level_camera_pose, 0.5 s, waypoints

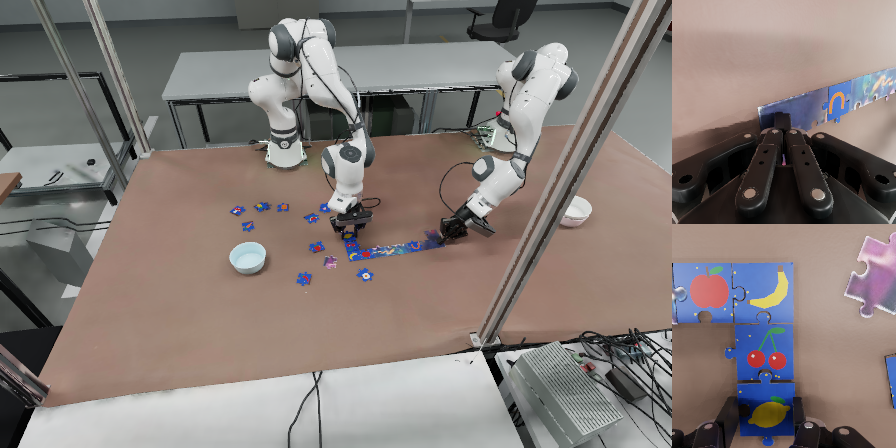R 47 971 986, 0 100 0, -98 0 -21, 45. L 377 971 958, -56 82 -8, -82 -57 -11, 0. Camera 987, 0 68 73, 100 0 0
R512743497500600500402500479045 L594743490444582492418443489000

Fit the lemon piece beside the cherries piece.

R512743497500600500402500479060 L594744490444582492418443488000
